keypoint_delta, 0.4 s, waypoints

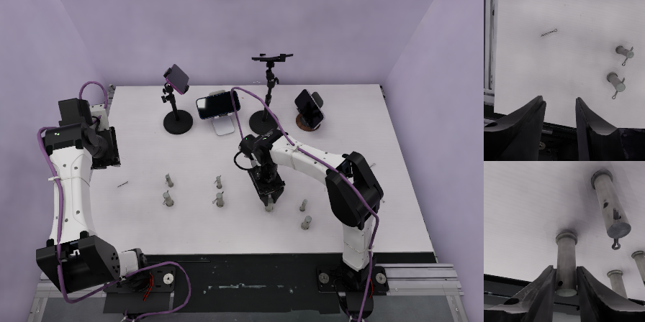R 84 899 409, 1 100 -2, 93 0 36, 19. L -360 738 447, -11 87 49, 98 0 21, 30. Camera 960, 0 85 52, 100 0 0

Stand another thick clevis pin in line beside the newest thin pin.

R502502513516500514481500495 L500500500504500501496500499
